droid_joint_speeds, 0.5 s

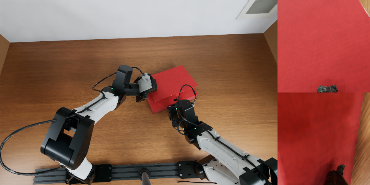R joints 22 74 20 5 1 93, 277 -137 43, 62 23 -75, -71 -24 -66, 0. L joints -26 107 59 7 48 35, 349 -61 118, 13 -89 -44, -99 -13 -4, 0. Camera 68 20 797, 37 -1 -93, -4 -100 -1

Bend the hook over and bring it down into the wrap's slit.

[0.00, 0.00, 0.01, -0.01, 0.01, -0.01, 1.00, -0.02, 0.04, -0.07, 0.13, -0.01, -0.02, 1.00]
